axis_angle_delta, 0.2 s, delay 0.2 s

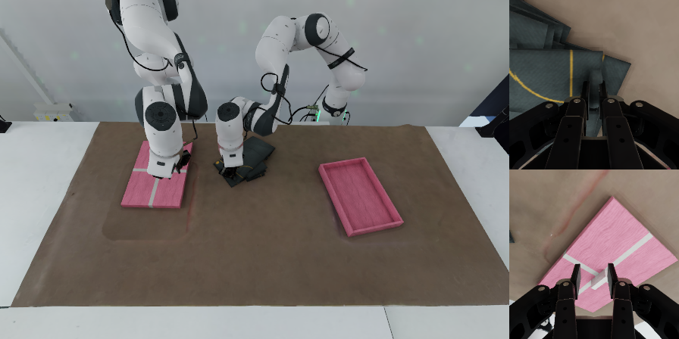R 537 -306 152, -19 -15 -97, 62 -79 0, 35. L 458 -106 24, 1 -1 -100, 80 -60 1, 12. Camera 1056 -56 894, -58 4 -81, 2 100 3

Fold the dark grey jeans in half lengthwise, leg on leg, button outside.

right position: 0.0 0.0 0.0; rotation: 0.20 0.78 0.60 0.1; gripper: 3.5
left position: -0.3 -0.1 0.8; rotation: -0.26 -0.97 0.00 6.3; gripper: 0.0
